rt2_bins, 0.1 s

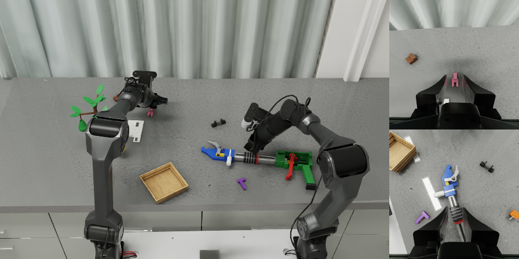R 276 -139 92, 25 45 -86, 89 -46 1, 27. L 509 198 66, 64 -8 -76, -13 -99 -1, 30. Camera -653 64 1065, 71 -2 -70, -2 -100 0

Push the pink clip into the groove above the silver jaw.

0 128 128 128 128 128 128 185 131 127 120 128 128 128 175
